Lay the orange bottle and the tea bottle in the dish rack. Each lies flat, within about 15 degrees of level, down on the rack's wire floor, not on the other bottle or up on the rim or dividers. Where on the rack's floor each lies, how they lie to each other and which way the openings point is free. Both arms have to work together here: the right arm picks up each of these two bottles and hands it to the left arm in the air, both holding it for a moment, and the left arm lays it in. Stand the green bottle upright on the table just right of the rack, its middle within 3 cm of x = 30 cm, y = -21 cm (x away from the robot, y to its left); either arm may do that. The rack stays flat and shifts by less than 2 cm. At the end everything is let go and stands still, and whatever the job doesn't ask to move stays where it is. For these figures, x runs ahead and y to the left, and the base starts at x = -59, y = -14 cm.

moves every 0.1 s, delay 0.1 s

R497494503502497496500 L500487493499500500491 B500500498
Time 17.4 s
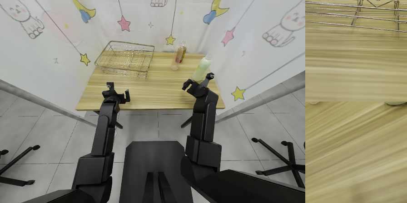C560 R560608339498561579587540472100e553609230 L447610336499537593600501500099e437607215

R492486506505493493500 L500473486498500500491
R492482508507492491500e529500504 L501460484502500500494
R495481507507493491500e535499505 L500459482502500500500
R494480507507491490500 L498461481
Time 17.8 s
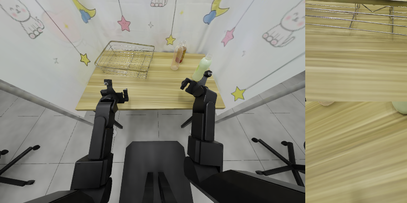C560 R558604341497557582592534480100e558609230 L449603331500541591600500500090e437607214

R492481507507492492500 L497461482501500500500
R491480507507491491500 L497460482
R492479507507491490500 L496460481501499501500
R493477509508492491500 L497460482
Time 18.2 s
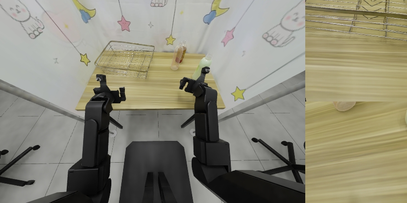C560 R554600342493552585597525493100e566608232 L449591325500545590600499500090e436607214

R493476510508493491500e521496512 L497458483502500501500
R493478508508492491500e521495512 L497458484501500501500
R494479508508492491500 L497457487503499501500
R497485505505496495500 L498468491504500501500
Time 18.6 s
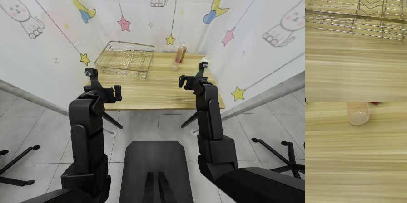C560 R551593345489546588599514506100e573607235 L449579318501548588600499500090e435607216

R496486505505496495500 L498475492503500501500
R496486505505496495500 L497479491
R498486505505496495500 L497476493503499501500
R498486505504497495500 L497479494503499501500
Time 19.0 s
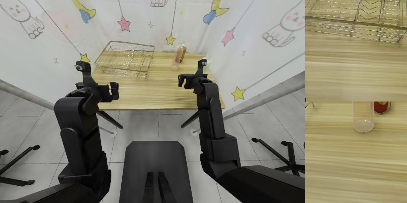C560 R550591346486543589599508511100e576606237 L449572314501549587600499500090e435607220

R498488504504497496500 L496483495
R497489504504497497500 L496484495
R498490503503498497500 L496486495
R498490503503498497500 L497486496e488497509
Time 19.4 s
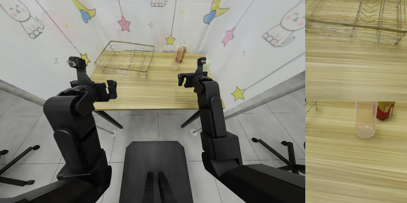C560 R549589347485541590599504514100e577606238 L449568313500548588600499500090e434607223

R498489503503498497500 L497487496501500501500e487497510
R499490503503498497500 L499487497
R499491502503498498500 L501489498503501501500
R500493502503499499500 L501494498
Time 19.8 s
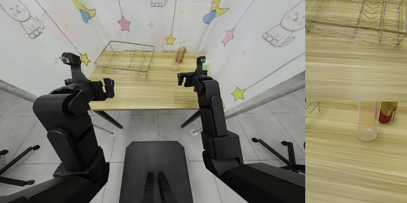C560 R548587347484541590599502517100e578605239 L448565312500549587600499501090e432606226

R500494502 L501496498
R500495501 L501497498
R500495501 L500497498
R500495501 L500497498
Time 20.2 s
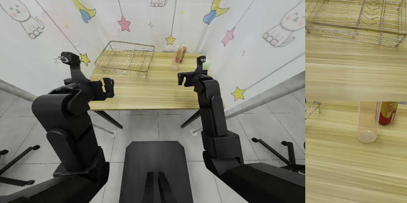C560 R548587348484540590599502517100e579605239 L448565312500548588600499501090e432606226

R500496501 L500497498
R500498501 L501499499
hold
hold
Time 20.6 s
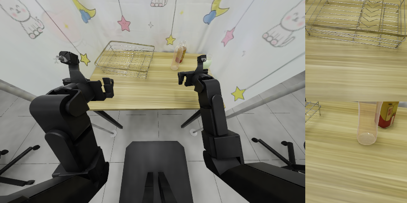C560 R548585348484539591598501517100e579605240 L448564311500547588600500500090e431606227

B505500500
B510500500
B515500500
B519500500
B520499500
B521499501
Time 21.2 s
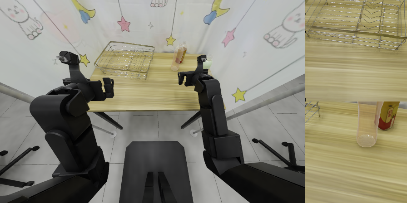C560 R548585347483538591598501518100e579605239 L448563310499547588600500501090e432606225

B520499500
B520499500
B520499500
B520499500
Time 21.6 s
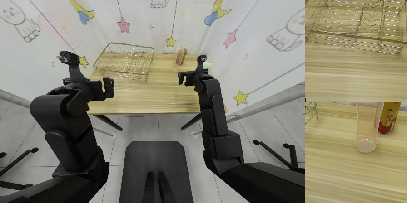C560 R544588351483538591598501518100e574608242 L444566313500547588600500501090e427609229

B521499500
B521499500
B521499500
B521499500
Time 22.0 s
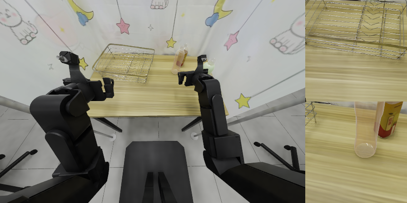C559 R551590349484538591599501517100e581609240 L451568312500547588600500500090e434610228

B520499500
B520499500
B520499500
B520499500
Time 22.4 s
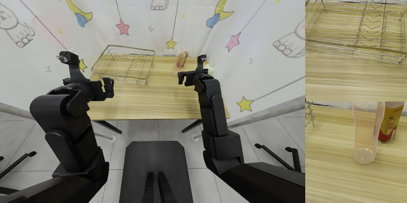C560 R549581350484538591599501517100e578601242 L448559314500547588600500500090e431602229

B520498500
B521498500
B521498500
B521499500
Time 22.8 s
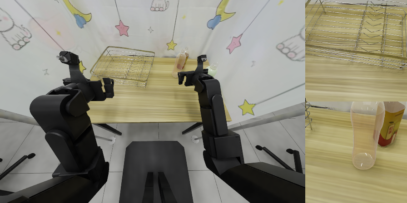C560 R551586350483538591598501518100e582606242 L451564313499547588600500501090e434606228

B521499500
B520499500
B520499500
B520499500
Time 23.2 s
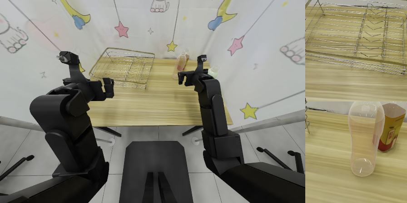C560 R550586349483538591598501518100e581605241 L450564311499547588600500501090e434606226

B520499500
B520498500
B521498500
B521498500
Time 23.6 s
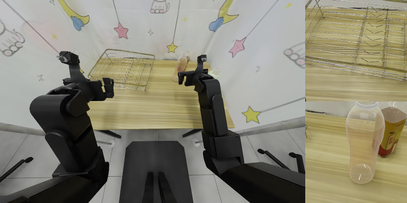C560 R548581350484538591599501517100e578600241 L448559313500547588600500500090e430601228

B521499500
B521499500
B520499500
B520499500
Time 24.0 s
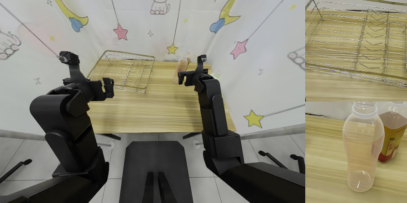C560 R549587351484538591599501517100e579606242 L448565314500547588600500500090e431607230

B520499500
B515499500
B511499500
B506499500
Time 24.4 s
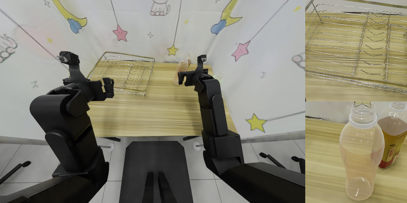C560 R549587348484538591599501517100e580606240 L449565312500547588600500500090e432607227

hold
hold
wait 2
R499505514
R499510527
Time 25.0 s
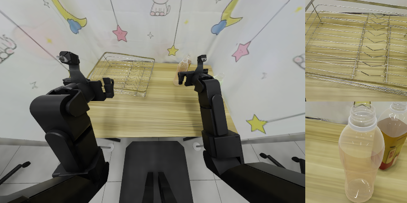C560 R547585348483538591598501518100e578605240 L447563311500547588600500500090e430606226

R499511530
R498511526
R496512521
R495511519498500500500
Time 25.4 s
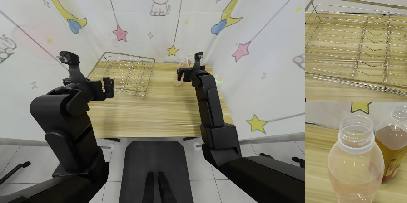C560 R548588358484537591598500517100e578603247 L447563311500547588600500500090e430606226

R495508515
R495505513
R495505511
R494505509
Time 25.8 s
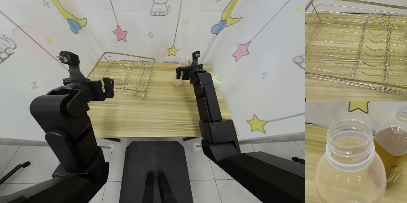C560 R548590363485538591599499517100e578602251 L447563311500547588600500500090e430606226

R494504508
R493503508
R492503509
R492502508
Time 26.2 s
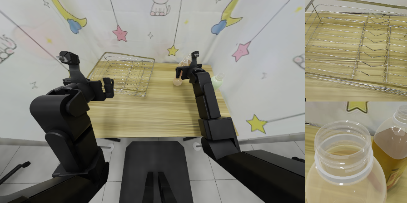C560 R548592366485539591599499517100e578602253 L447563311500547588600500500090e430606226

R491502505
R492500502
R492500501
R492500501
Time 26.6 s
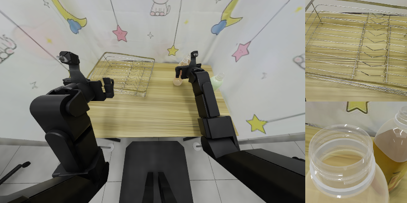C560 R548592367485539591599499517100e577601254 L447563311500547588600500500090e430606226

R492500501
R494500501
R498500501
hold
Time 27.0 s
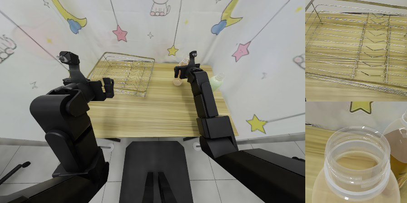C560 R546592367484539591598500517100e576602254 L447563311500547588600500500090e430606226

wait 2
R500500500500500500495
R500500500500500500495
R500500500500500500490
R500500500500500500490
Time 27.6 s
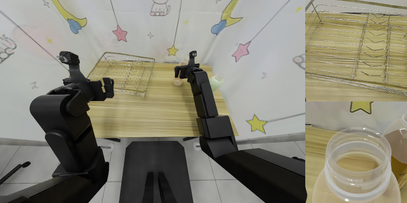C560 R546592368484539591598500517093e576601254 L447563311500547588600500500090e430606226

R500500500500500500490
R500500500500500500490
R500500500500500500490
R500500500500500500490
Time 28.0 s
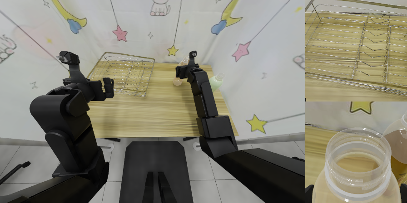C560 R546592368484539591598500517076e576601254 L447563311500547588600500500090e430606226

R500500500500500500490
R500500500500500500490
R500500500500500500490
R500500500500500500490
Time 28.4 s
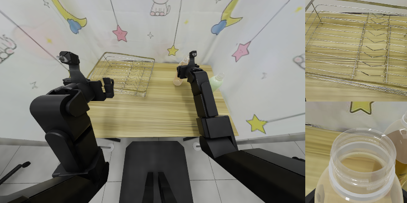C560 R546592368484539591598500517061e576601254 L447563311500547588600500500090e430606226

R500500500500500500490
R500500500500500500490
R501500500500500500495
R500500500500500500495
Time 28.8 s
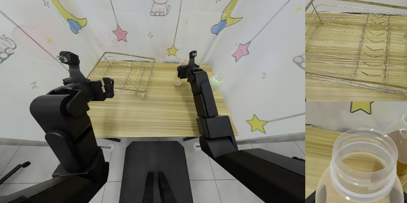C560 R546592368484539591598500517058e576601255 L447563311500547588600500500090e430606226

R498485500500500500495 L507500505501505500500
R496471499500500500505 L514500510502511501500
R494460499 L515501513502512502500
R490460497502496506500 L516502517502514503500
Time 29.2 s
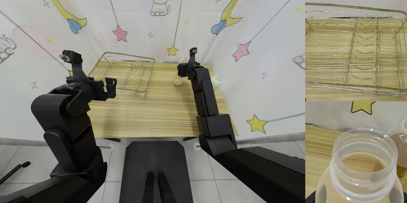C560 R545588367484542590598500517058e576601257 L451563312509545589600500490090e427605227

R486465494499492512500 L522501521503517502500e472489517
R485469492498490514500 L520501523504517503500e469486520
R486468492499490514500 L521503523503518504500
R484471491498490514500 L521504523502517503500
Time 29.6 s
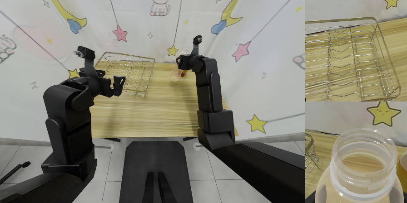C560 R539576365468541585595516528058e574599261 L461562318530539587594504465090e418601231

R483473491498491514500 L521503524503517503500
R481476491498491514500 L520503524503517503500
R479478491497490514500 L519503524502516503500
R474483491497490514500 L519503525503516503500
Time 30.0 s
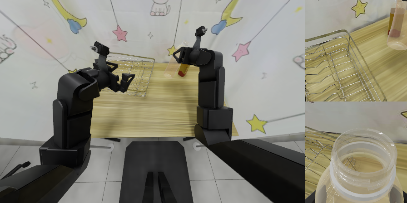C560 R531567361448537577584535540058e570598265 L471561325551536578581510442090e411596240

R470485491497491514500 L520503524503517503500
R479492493498494509500 L509505518500509502500
R478496494498494509500e496500501 L499503513
R472498493497492511500e497501500 L498502506
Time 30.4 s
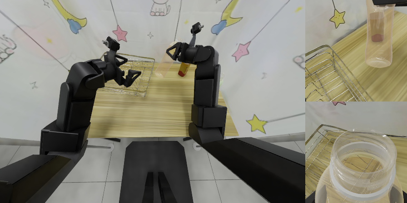C560 R520562358434530569572550547058e564598267 L478561330564534569569515429090e408592249

R475502493498493506500 L499502504
R475503494497494508500 L499502504
R472503493496493510500 L499502504
R471504493496493509500e496501499 L499501503
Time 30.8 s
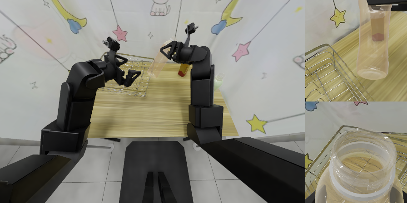C560 R511560356425523562561559552058e562598267 L478562331564535569569515429090e408592249

R482505496497496505500e508499501 L500499502
R489508496498496502500
R494508497498497503500
R493508498497497503500
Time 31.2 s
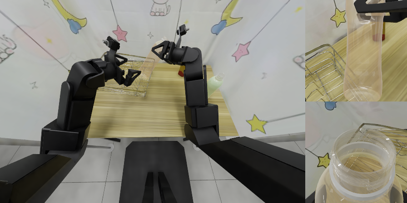C560 R502559354419517556552566555058e560598268 L478562331564535569569515429090e408592249

R492507497497497503500e509500500
R492507497498498503500e511499501
R493508497498497501500
R499508499498498501500
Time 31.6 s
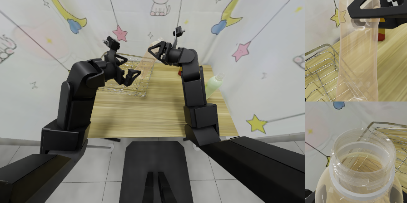C560 R497559353416513552546569556058e560598268 L478562332564535569569514429090e408592249

R499508500498499501500
R498507499e511499500
R498506499e511499501
R502508498
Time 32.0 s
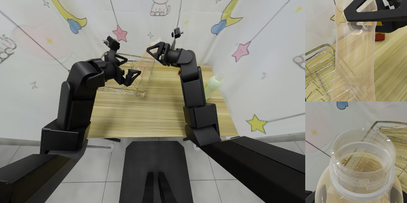C560 R495559352415512551543571556058e561598268 L478562332564535569569514429090e408592249

R506505501
R506505501
R506505501
R507505501
R505504500
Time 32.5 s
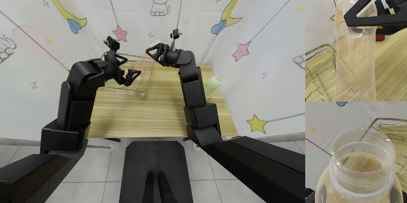C560 R495560352415513550544571556058e562598268 L478562332564535569569514429090e408592249

R502502500
hold
hold
L510506510
L520511520
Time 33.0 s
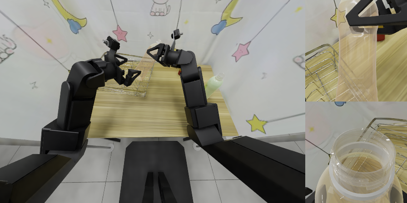C560 R496561352415514551544571555058e563597268 L478562332563535569569515429090e408592250

L522512521
L522510517
L517510516
L516509515
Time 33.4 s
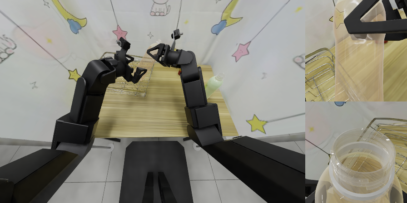C560 R496561352415514551544571555058e563597268 L484566339563535569569515429090e413593255

L515507511
L511506508
L510504507
L509503506
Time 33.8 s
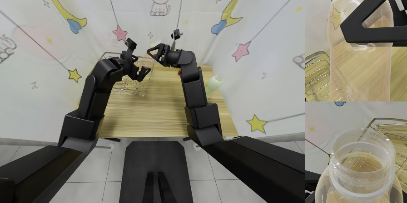C560 R496561352415514551544571555058e563597268 L488568344563535569569514429090e417593259

L509503506
L509502505
L509503505
L508502504
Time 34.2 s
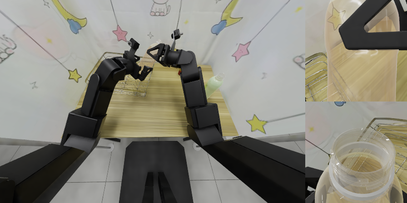C560 R496561352415514551544571555058e563597268 L490569346563535569569514429090e419593260

L506501503500501500495
L504500501501500500495
L504499500501500499490
L504500499500500499490
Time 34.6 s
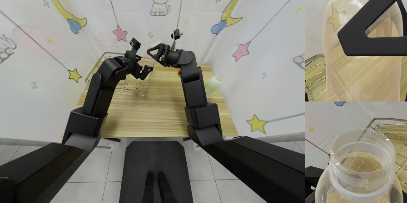C560 R496561352415514551544571555058e563597268 L491570347563535569569515429084e419593261

L504501498500501499490
L503501499500501500490
L501501500500500500490
L501501499500500500490
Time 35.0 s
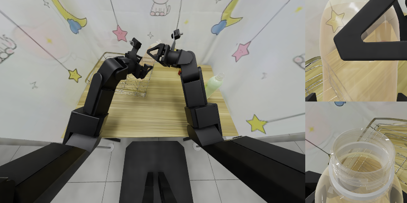C560 R496561352415514551544571555058e563597268 L492569347564535569569515429068e420593261

L501501499500500500490
L500501500500500500490
L500501500500500500490
L499501500500500500490
